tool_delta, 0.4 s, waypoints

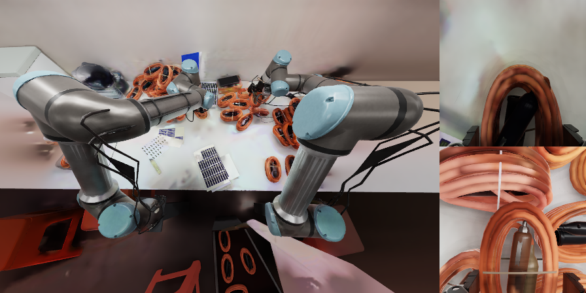R 240 697 657, -15 97 18, -98 -17 7, 88. L -145 725 579, 0 100 0, -89 0 -46, 88. Camera 758, -1 93 38, 100 1 0

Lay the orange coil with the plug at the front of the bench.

R498502489500500500445 L500502489500500500446
